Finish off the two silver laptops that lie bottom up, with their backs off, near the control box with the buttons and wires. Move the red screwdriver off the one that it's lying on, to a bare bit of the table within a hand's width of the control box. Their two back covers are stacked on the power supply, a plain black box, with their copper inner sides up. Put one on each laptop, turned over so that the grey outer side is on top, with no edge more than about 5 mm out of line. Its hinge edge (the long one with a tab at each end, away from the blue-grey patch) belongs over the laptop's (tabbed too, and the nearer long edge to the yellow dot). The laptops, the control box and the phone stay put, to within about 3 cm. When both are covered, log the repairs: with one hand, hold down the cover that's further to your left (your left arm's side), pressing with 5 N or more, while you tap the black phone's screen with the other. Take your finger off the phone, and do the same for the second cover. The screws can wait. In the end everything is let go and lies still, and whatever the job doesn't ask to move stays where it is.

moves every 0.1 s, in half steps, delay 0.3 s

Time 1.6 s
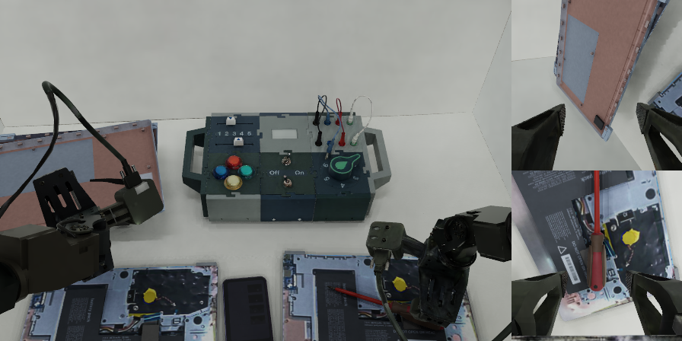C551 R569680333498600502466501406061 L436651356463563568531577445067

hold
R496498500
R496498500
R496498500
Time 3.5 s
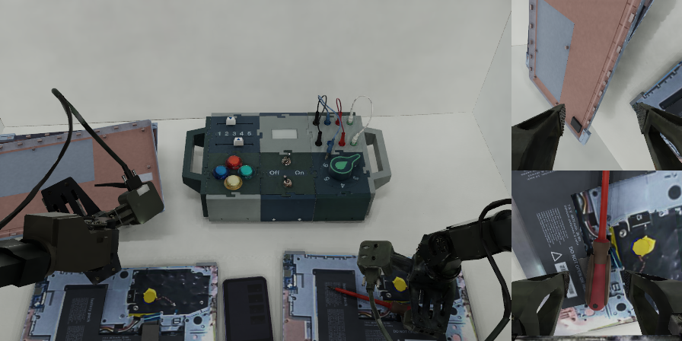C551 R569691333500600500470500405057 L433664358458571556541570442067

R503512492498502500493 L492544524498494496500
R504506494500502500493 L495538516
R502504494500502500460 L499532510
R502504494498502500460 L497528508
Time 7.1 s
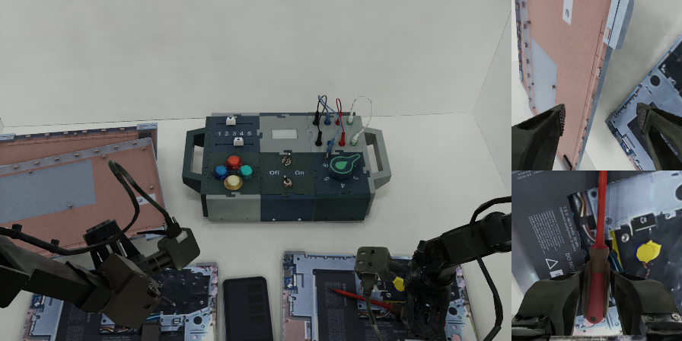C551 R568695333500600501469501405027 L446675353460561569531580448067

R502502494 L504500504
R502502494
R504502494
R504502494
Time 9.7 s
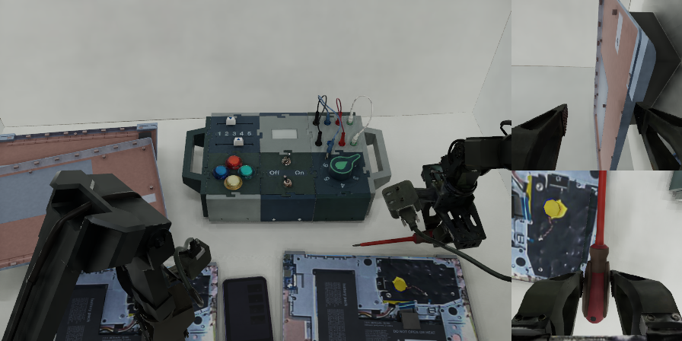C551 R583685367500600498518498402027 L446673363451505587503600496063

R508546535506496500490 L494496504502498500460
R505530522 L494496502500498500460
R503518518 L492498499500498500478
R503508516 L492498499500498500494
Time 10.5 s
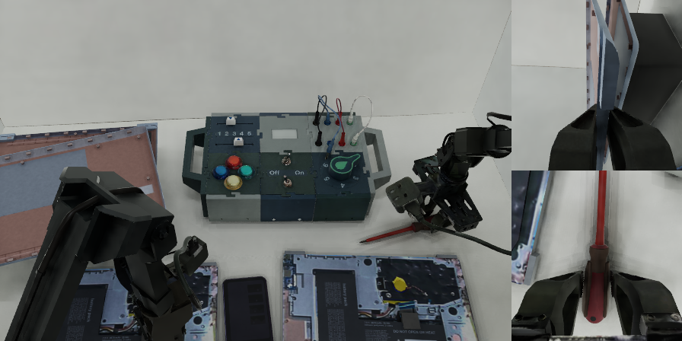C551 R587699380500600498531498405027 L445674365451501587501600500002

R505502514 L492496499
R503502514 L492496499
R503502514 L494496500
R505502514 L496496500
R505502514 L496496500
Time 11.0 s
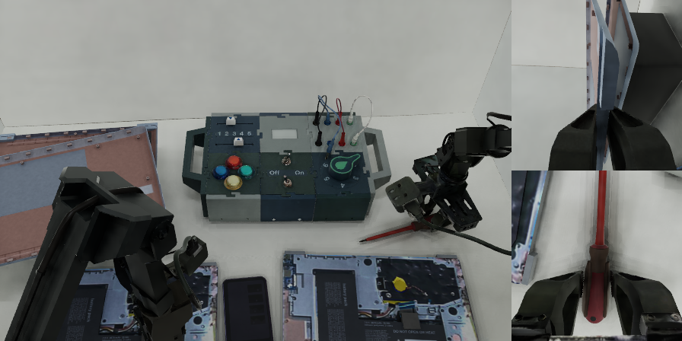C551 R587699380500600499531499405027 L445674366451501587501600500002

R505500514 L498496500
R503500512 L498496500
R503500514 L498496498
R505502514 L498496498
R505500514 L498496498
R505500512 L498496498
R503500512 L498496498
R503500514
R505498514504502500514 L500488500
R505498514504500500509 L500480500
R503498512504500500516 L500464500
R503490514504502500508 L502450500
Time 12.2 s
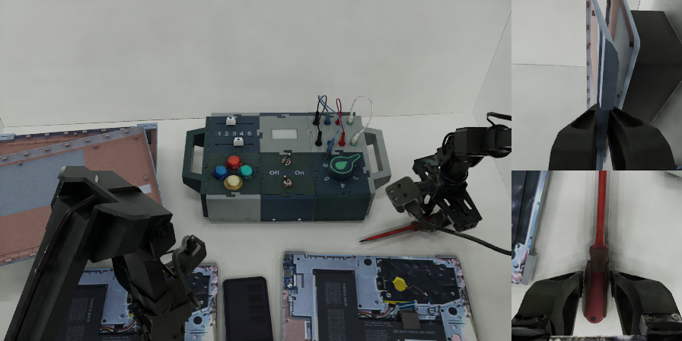C551 R587699381500600499531499405027 L444674366451501587501600500002

R503478514504502500505 L512446497500508500499
R503468514 L524448496500514500499
R505436516 L555458485498530500499
R505406520506500498500 L584466477496544500499
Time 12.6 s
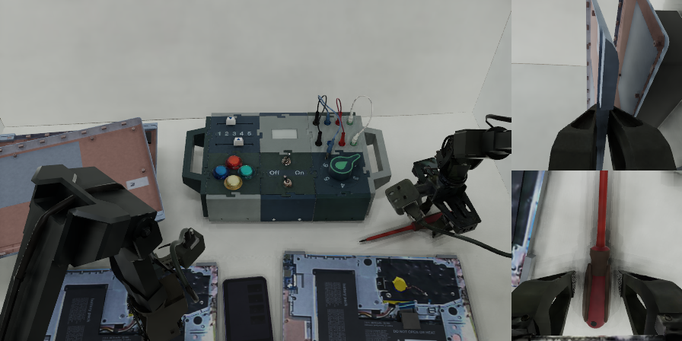C551 R587700380500600498531498405043 L444667365451500587501600500002

R488398499499518510500 L602472468494552500499
R469404476493536522500 L604472467496554502499
R441420454482556535507 L590476470496548502499
R420432437473568544507 L580482471496542502499
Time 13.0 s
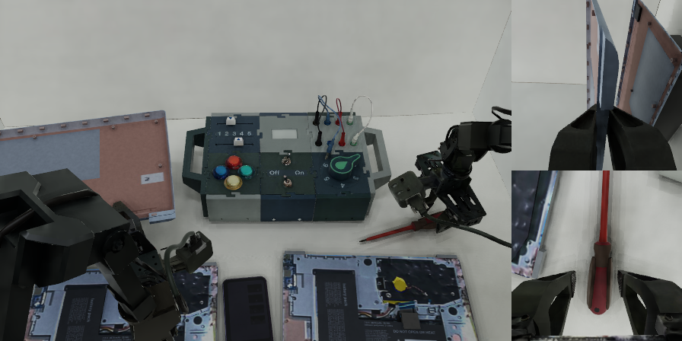C551 R587693379499600496530497405043 L452660363466501594501600499002

R396438435469572550507 L558482478498532502499
R382436440467572554500 L545480481498524500499
R375436454463570554505 L529484490500514500499
R370436462460568556500 L516494495498508502499
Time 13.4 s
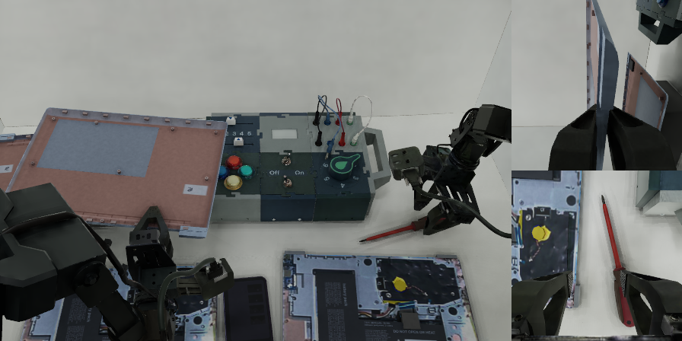C551 R576682370475596487499486401050 L467655358492503600500600497002

R372434470456566555505 L510502497
R375432478456564557500 L508502499
R378432488456560559505 L508502499
R382436495456560561500 L508500499
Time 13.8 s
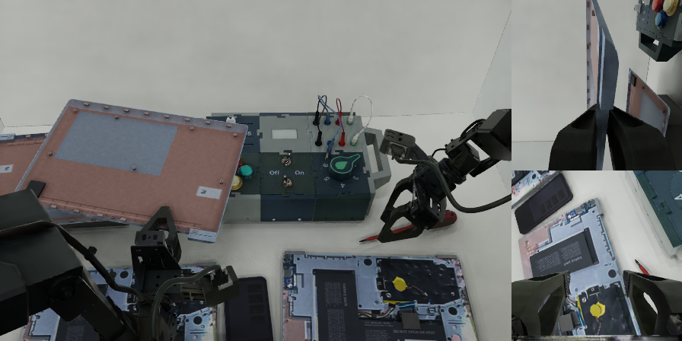C551 R555674362440578484466457416056 L470653356500503600500600497002

R386438499454558561500 L508502499
R388444499450558561500 L506500498
R398444502450554559500 L506500498
R410446504452550557500 L506502498
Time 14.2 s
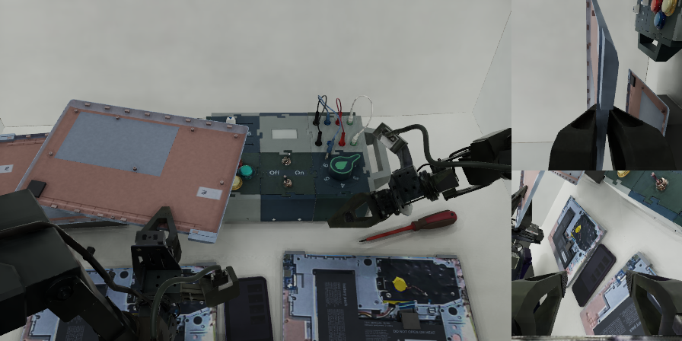C551 R535664359413548495461424448061 L470653356500504600500600496002

R421454509459542549500 L506502500
R429460514465538544500 L506502500
R435472514476526529500 L506502500
R441482514487516519500 L506502498
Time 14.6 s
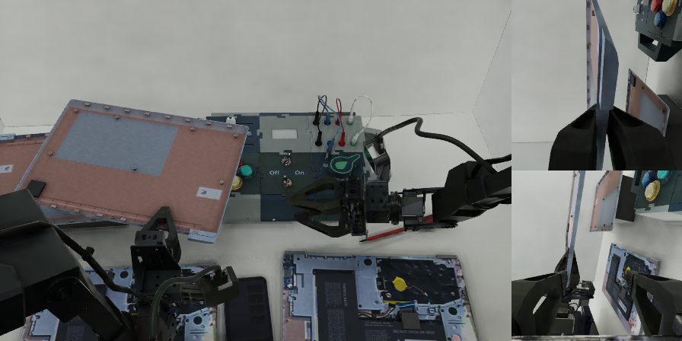C551 R518656360403517516480403485061 L470653356500504600500600496002

R465486510495506510500 L506502498
R482488507 L506502500
R494486508 L506502500
R496486506 L506500500
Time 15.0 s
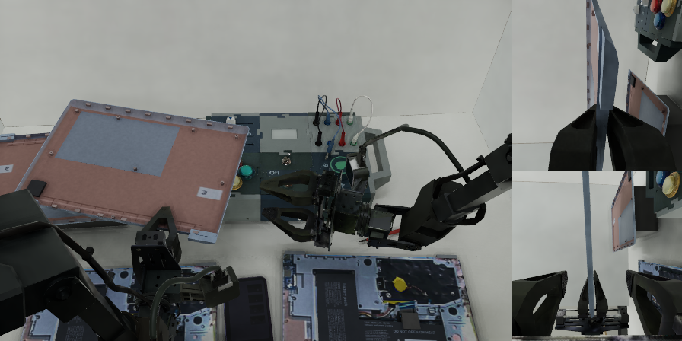C551 R507654361404505529495400502061 L471653356500504600500600496002

R494486506 L506500500
R494486504 L506502500
R494486504 L506502500
R494486504 L506500500
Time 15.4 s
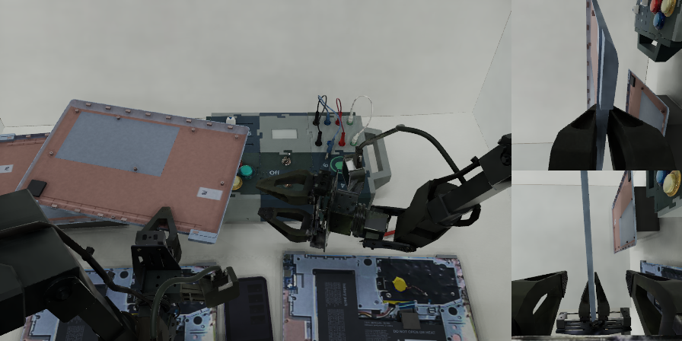C551 R507654362405505530496400503061 L471653356500504600500600496002

R494486504 L506500500
R494484504506498502500 L506500500
R496488504 L506502500
R496488502 L506502500
R498490502 L506500500
R498490502 L506500500
R498490502 L506500500
R498492500 L506500500
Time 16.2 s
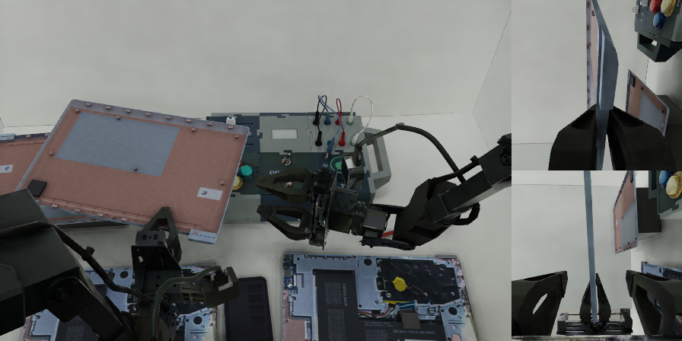C551 R506653362405504529496400502061 L471653356500504600499600496002

R498492500 L506500500
R498492500 L506500500
R498492500
R498492500
R498492500
R498492502
R500494502
hold
hold
R500496502
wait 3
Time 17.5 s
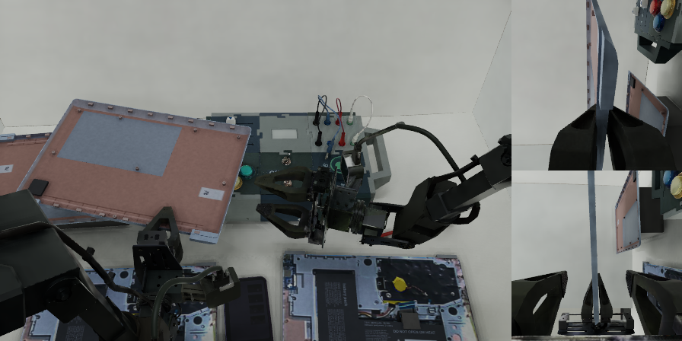C551 R506652362404504529497400501061 L471653356501504600499600496002

R481502509
R463502518502498500500
R446506523502496500500
R438512522500496498500
R437514520498498498490
R437514518498500498490
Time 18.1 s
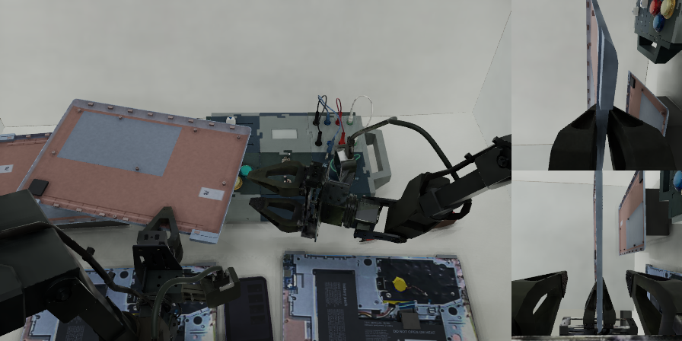C551 R502651365404502528497400499061 L471653356501504600499600496002

R445512515498500500482
R457512513496500500487
R471512510496500498481
R480510507496502498487
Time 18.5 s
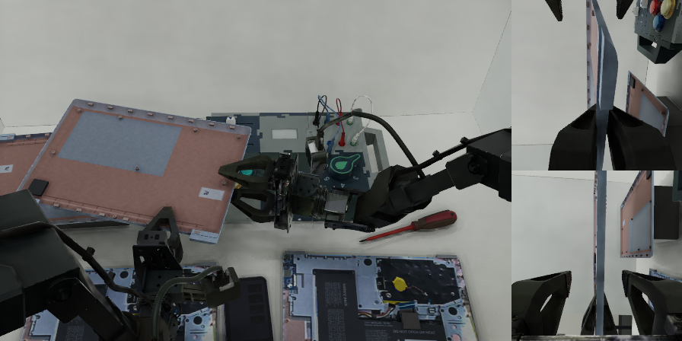C551 R491651368404502527497400497050 L471653356501504600499600496002

R490510503498502498465
R494510502498500500471
R498510502498500500485
hold
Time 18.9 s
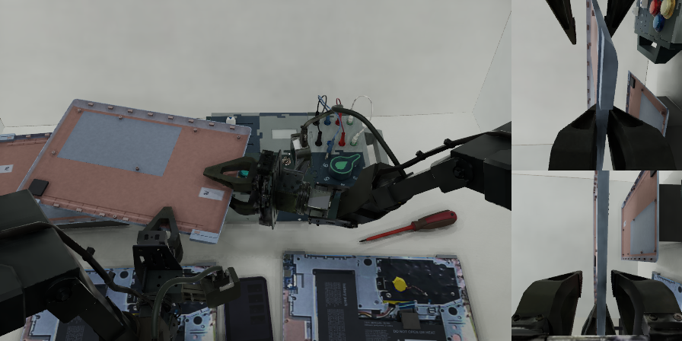C551 R486651370404503527497400498022 L471653356501504600499600496002

hold
hold
hold
hold
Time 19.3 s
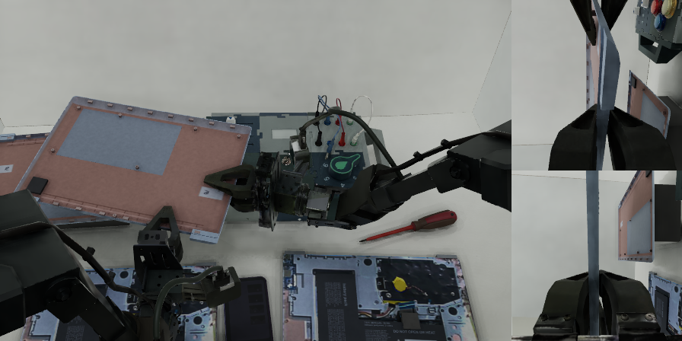C551 R486653370404504527495400498002 L471653356501504600499600496002

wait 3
L500500498500500498529
L500500498500500498529
L500500498500500500520
R504504500
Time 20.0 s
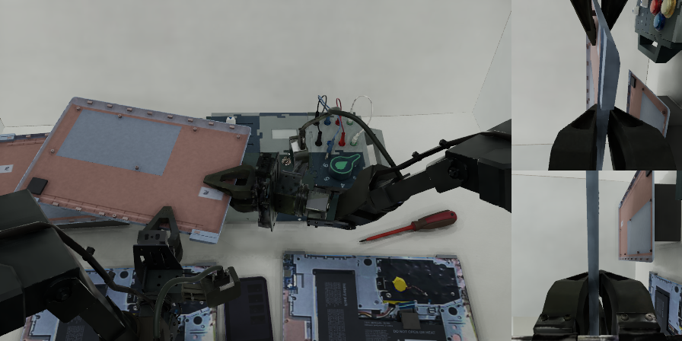C551 R486653370404503527496400499002 L471653356501504600499600496006

R504506502
R504504500
R504504500
R504504500 L496500500502498502510
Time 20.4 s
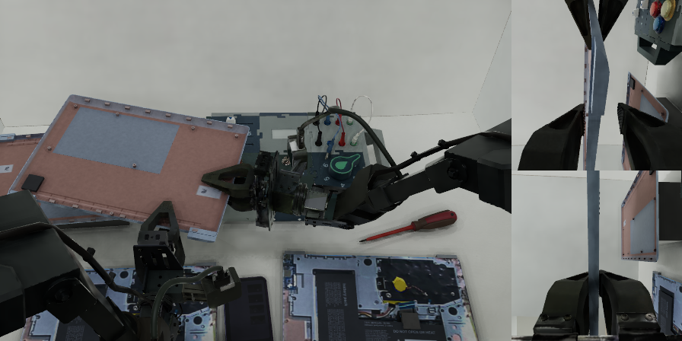C551 R485652370404502526498400499002 L472653356501504600500600496030

R504504500 L496500500502498502510
R504506502 L498500500500500502506
R504504500
R504504500
R504504500
R504504500 L499496488
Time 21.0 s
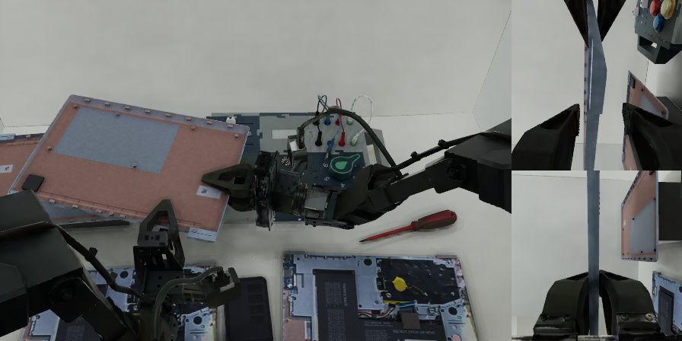C551 R485652370404502526497400499002 L471653356501504600500600496039

R504504500 L497496478
R504504500 L499496452502500500510
R504504500 L496494434502500498510
R504502502 L497494422502500498506
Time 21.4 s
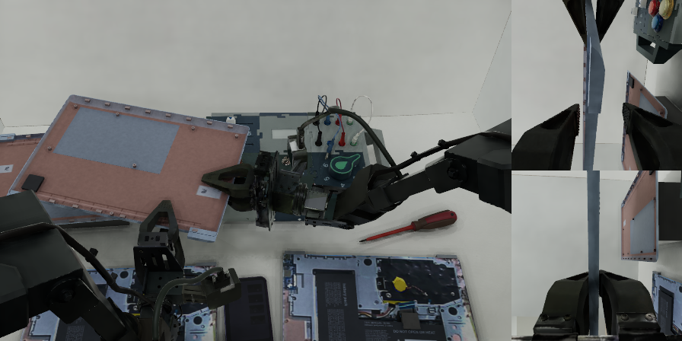C551 R485652370404502526497400499002 L471654355501504600499600496039

L495492420
L488474435495494482500
L483458451488490463500
L476448474480486441500
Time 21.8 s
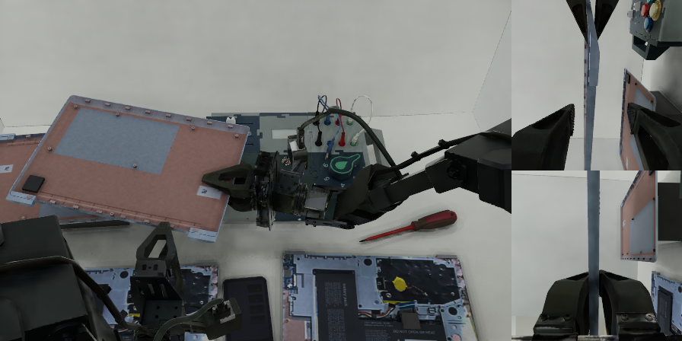C551 R485652370404502526497400499002 L472653344502504600500600496049

L475448490472484428500
L480448507467484422500
L485450519465484418500
L497442540465480416506
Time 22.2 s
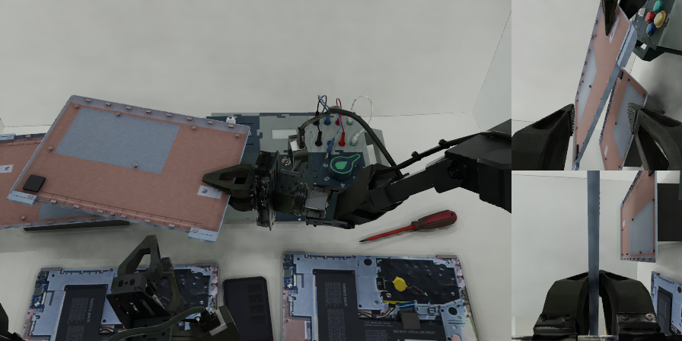C551 R486652370404503526497400498002 L470646336499512599526596489049

L508434559465478416506
R497486488490498501499 L513426581467476416500
R493470478482496501499 L512422597469476416500
R491470455466490504499 L509426605475476414500
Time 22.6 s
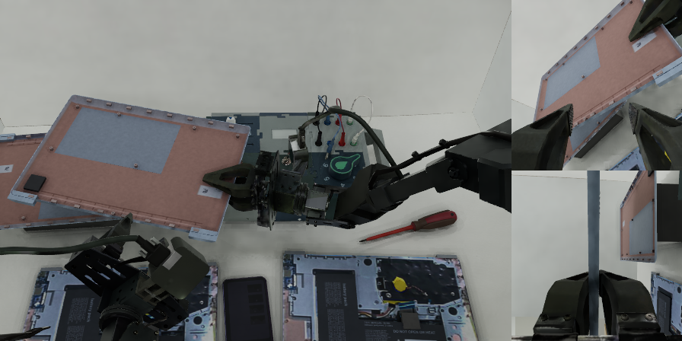C551 R486652370404503527497400499002 L467637339500533594570567476053

R484478433453486507499 L509430605480478411500
R483496417441482508499 L512440603484482411500
R484504409435480510499 L512444603490484409500
R491490413433476514499 L511448605496482408505
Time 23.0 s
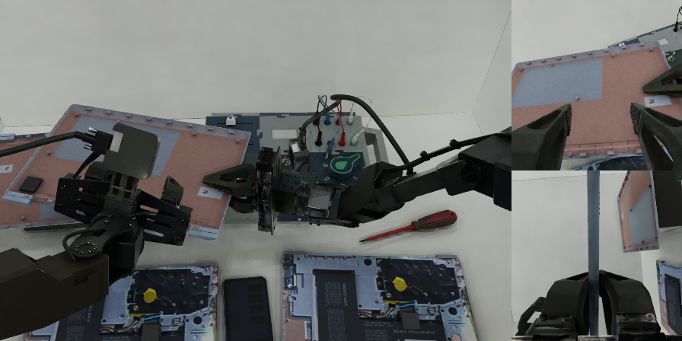C551 R486650366403505524498401515002 L468626354508549587597518481055

R497472420433476518499 L509452607500482408505
R495466428435478518499 L509460609502480408505
R488468429433478516499 L509468613504476410500
R479486425429482510499 L509470609507472414500
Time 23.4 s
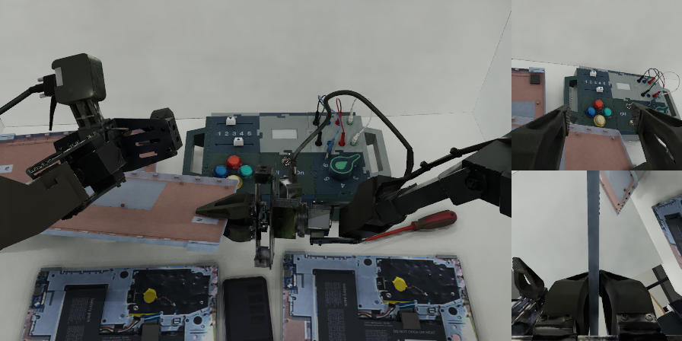C551 R484650352401505510501416554002 L469619371525546585592463493058

R475500424430484504499 L509468605509470418500
R473512424428488499499 L510464599509466420500
R474520430426492497499 L506460591511466427500
R476528436424494495499 L507462575510468437500
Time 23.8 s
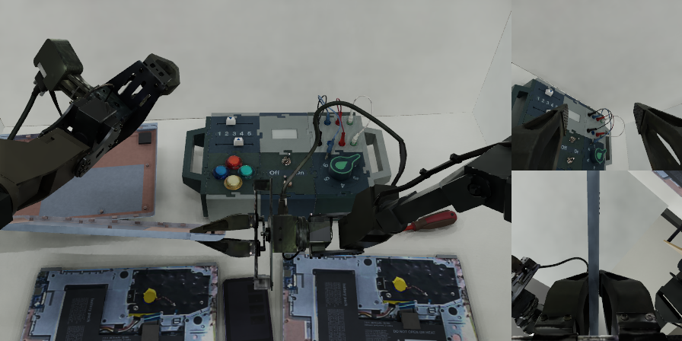C551 R482647341400499499499446584002 L472616387533531589561421505062

R478534442422496495499 L512464565510472442500
R483536457422500497499 L511472553509476452500
R484536469422504497499 L509480547509478458500
R487534485422506499499 L508490539508480462500
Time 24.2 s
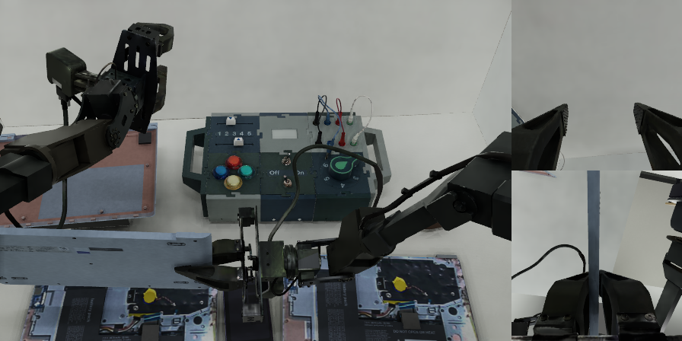C551 R478649330400498495495488599002 L473613401525516596519403511062

R490534495422508501499 L506500532508482468500
R494528506422508501499 L505506522507488478500
R495524512424506501499 L503510514507492488500
R497520514424502501499 L503500510506496496500
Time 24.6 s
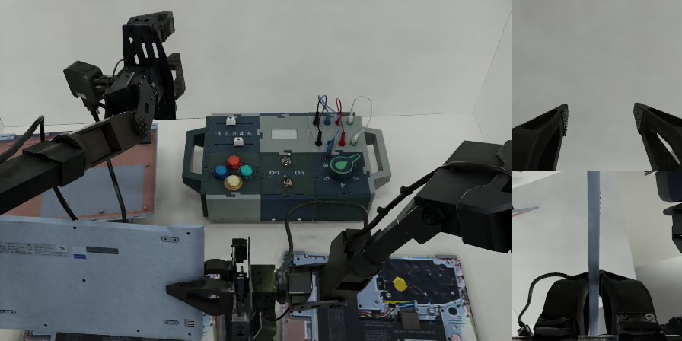C551 R475654326400496499497534594002 L474613408515509598492401511062

R495514514424498501499 L503490508
R497512516424496501499 L504484506
R499514518424494499499 L502484506
R499518516428494495499 L502484506
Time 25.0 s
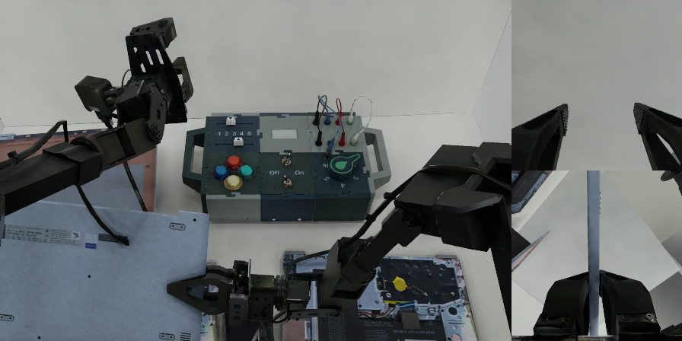C551 R475657328400496504499573568002 L475617410512508599484402510062

R499522514432494494499 L502484506
R499532510442494494499 L502482504
R499542510450494495499 L502482504506500500500
R499548508466496496499 L502484504
